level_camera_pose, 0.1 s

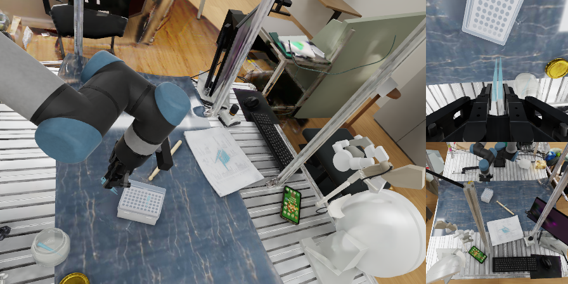R -57 598 378, -33 94 -10, 27 0 -96, 15. Camera 782, 25 69 68, 94 -34 0
R486649344467594490527500404015

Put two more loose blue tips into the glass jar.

R473648328458590488528500404000
